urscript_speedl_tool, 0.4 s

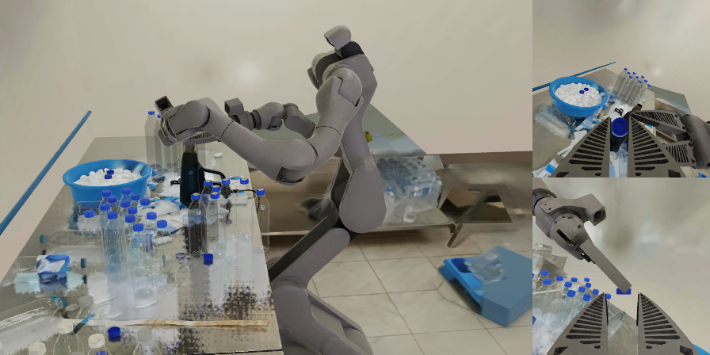R -264 511 1791, -86 7 -50, -50 -36 79, 50. L -298 499 1764, -23 36 91, 85 -38 36, 27. Base. Camera 845, 0 34 94, 100 0 0

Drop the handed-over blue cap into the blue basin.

speedl(in_tool([0.005, 0.004, 0.067, -0.01, 0.01, 0.00]), a=5) # right
rq_move(146) # right
speedl(in_tool([-0.002, 0.002, 0.001, -0.01, 0.00, -0.01]), a=5) # left
rq_move(220) # left
set_base([0.000, 0.000, 0.000])
